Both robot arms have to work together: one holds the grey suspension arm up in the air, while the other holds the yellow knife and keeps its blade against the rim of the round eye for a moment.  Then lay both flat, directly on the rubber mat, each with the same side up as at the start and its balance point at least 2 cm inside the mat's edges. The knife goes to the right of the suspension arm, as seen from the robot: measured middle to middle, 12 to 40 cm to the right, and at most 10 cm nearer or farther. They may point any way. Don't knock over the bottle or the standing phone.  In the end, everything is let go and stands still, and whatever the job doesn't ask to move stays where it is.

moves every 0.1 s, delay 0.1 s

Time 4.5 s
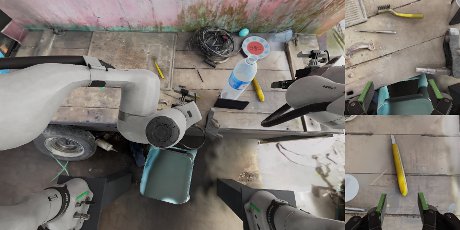C574 R618647327499591542600500502057e600519215 L506652293513592537594500467091e399533247

R499514511501497501500 L533511495
R499515511501497500500 L532512495500501500500
R500515510500496500500 L532511496500502500500
R500514510500496500500 L532510494
R500514511501497500500 L532511494500502501500
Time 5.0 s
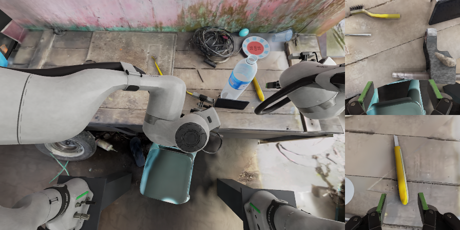C574 R617655332496590542600500509057e599523225 L522658289514592535593499464091e409543253

R499515510501497500500 L533511495
R499516509500497500500 L532511495500502500500
R501513509500497500500 L528510496
R500510508501497501500 L523507497
R499509506 L519506498
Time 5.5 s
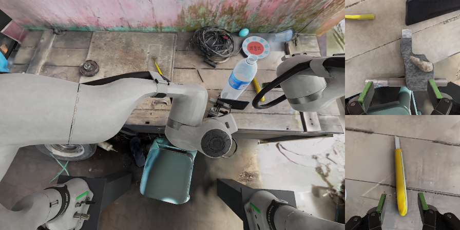C574 R617662336494590543599500515057e600527232 L537663286515593535592500462091e419552254

R500508505500498500500 L516505497500501500500
R499505504 L512504499
R499504503 L509503499
R500504503500499500500 L508503499500501501500
R500504503 L508503498
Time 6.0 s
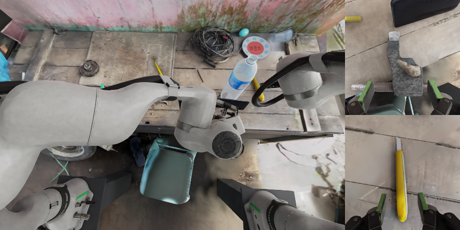C574 R617664338493590543599500517057e601529235 L543665285515593535592500460091e424557254

R500504503 L508502499
R499503502 L508503498
R500504502501499500500 L508503498
R500503502 L505502499
hold
